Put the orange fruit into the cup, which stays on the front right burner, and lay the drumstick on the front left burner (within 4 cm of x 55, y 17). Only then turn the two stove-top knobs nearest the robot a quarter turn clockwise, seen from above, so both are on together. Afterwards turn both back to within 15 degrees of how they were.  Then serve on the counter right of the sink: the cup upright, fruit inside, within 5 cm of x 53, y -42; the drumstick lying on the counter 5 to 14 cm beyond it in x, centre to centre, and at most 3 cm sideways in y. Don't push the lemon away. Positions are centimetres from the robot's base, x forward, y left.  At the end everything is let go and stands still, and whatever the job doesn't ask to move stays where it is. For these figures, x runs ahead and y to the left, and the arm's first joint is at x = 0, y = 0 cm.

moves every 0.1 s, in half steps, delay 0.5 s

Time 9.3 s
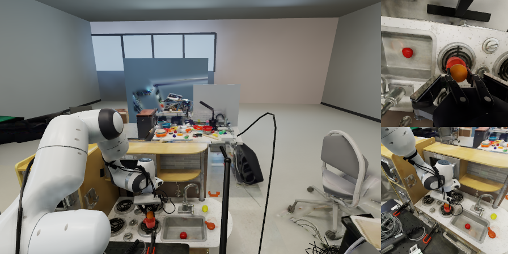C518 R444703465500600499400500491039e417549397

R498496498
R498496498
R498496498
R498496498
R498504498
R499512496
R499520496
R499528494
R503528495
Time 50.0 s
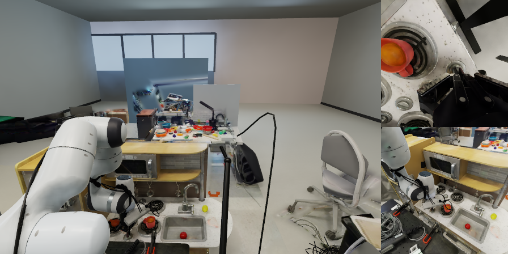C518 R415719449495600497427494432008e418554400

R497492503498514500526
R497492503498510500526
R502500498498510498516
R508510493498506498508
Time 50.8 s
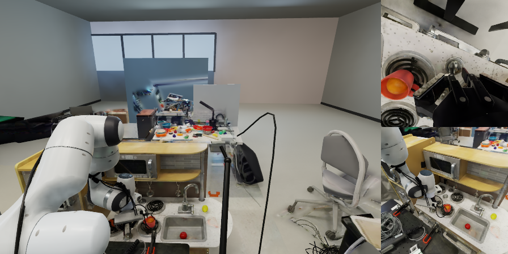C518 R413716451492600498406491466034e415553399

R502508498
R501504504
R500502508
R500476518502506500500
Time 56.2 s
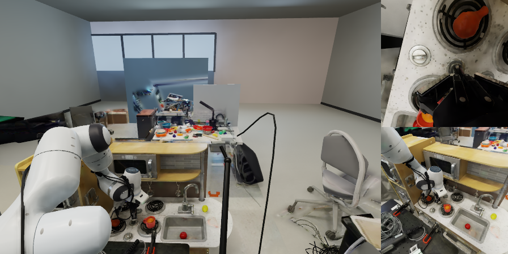C518 R416718473490599507485492599007e402564401

R498498498499512504493
R498498498499510504493
R498498498500508502493
hold
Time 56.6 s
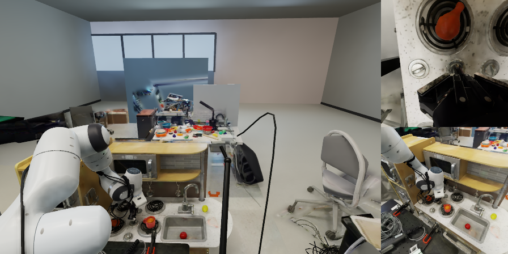C518 R416718473489599507502493600007e401564401

hold
hold
hold
hold
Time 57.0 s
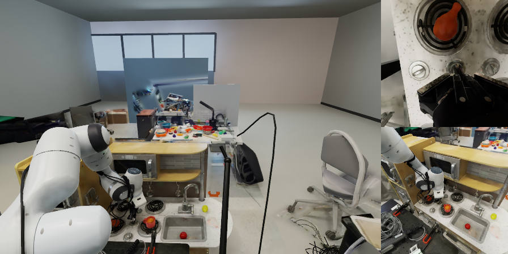C518 R416718473488599508506493600007e401564401

hold
R498498498501468496493
R498498498502438492493
R498498498504398489493
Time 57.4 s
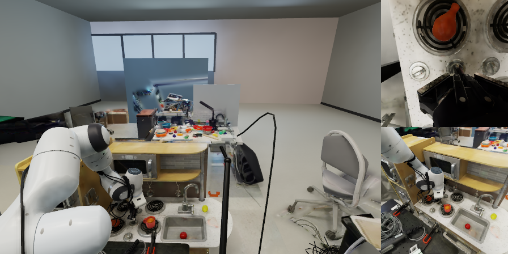C518 R416718473488599508508493599007e401564401

R499498496509370486493
R499500496513354486493
R499500496517346489493
R499500496520348494493
R499500496521354498493
R499500496518380502493
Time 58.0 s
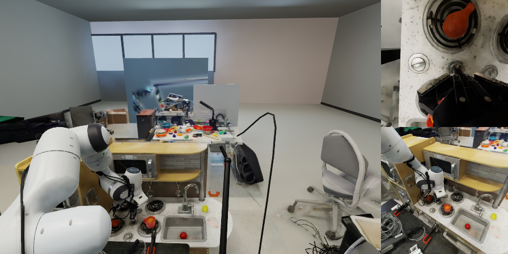C518 R416718473490599505469492595007e402564401

R499500494516404503493
R501500494512438502493
R501500494508462500492
R501500494506478499526
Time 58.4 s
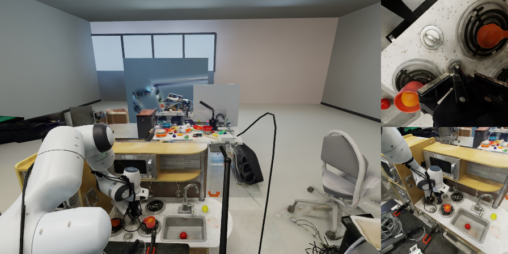C518 R416718473491599505412490547008e407563402

R501500494507486497526
R501500494504490499526
R506498501507492497517
R511498504506494499508
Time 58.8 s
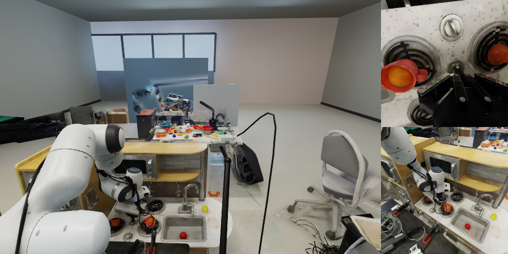C518 R416718473487599506402486513008e415562403

R511498504
R509496506
R503496505
R499496504
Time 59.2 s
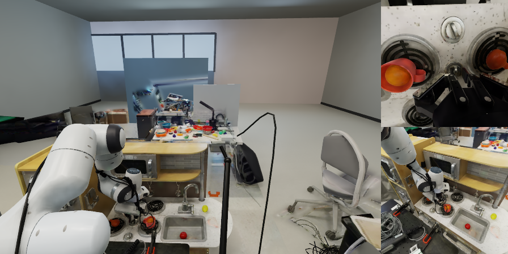C518 R415719472487599506401487508034e416562403

R493498503
R494500501
hold
R501478488498494498500
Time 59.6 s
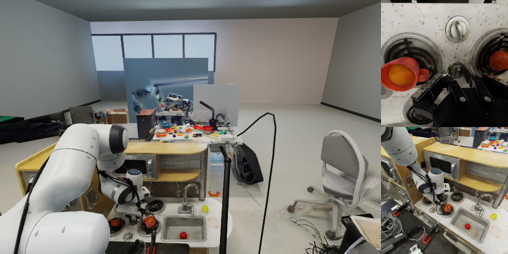C518 R417719472487599508401486506034e418562403

R501454476497488495500
R501454437493470492500
R500464402490454490500
R501478380488446487500
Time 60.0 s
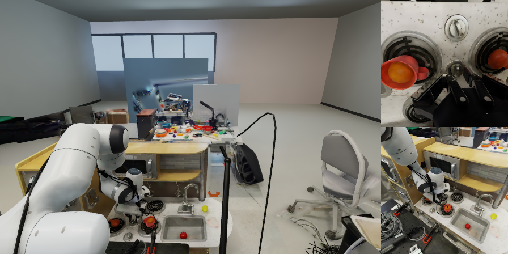C518 R416718473486599508401486506034e418560403

R504488374488446487500
R509502400492456488500
R511514427496468491500
R512526462497480493500
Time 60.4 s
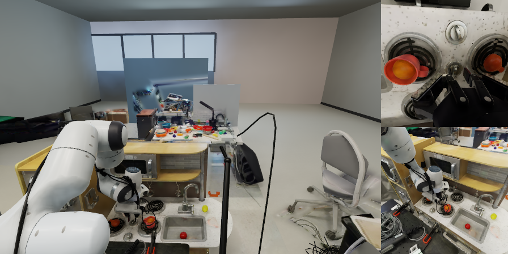C518 R415714467488599505401488494034e417556401

R512536484499490496500
R508530500
R509528506
R506524509
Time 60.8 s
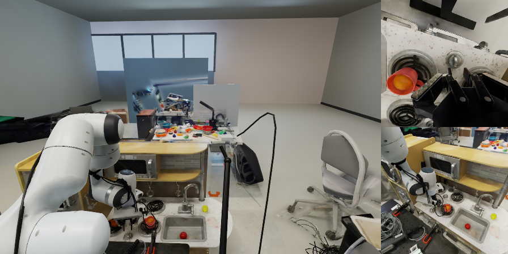C518 R414714450492600498405492470034e416551398

R506520511
R506518511
R505518513
R503516513
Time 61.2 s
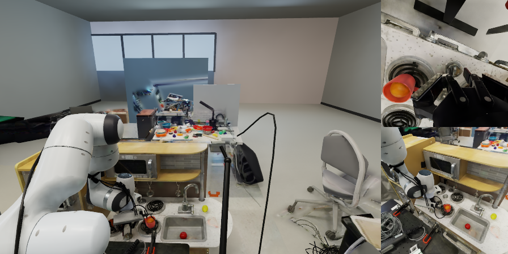C518 R415716448493600497406492467034e416551398

R504514511
R504510509
R505504505
R503500503
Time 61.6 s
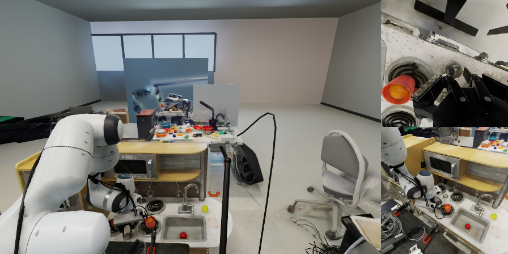C518 R415717447493600497406493467034e416552399

hold
R500496498
R498496498
R498496498
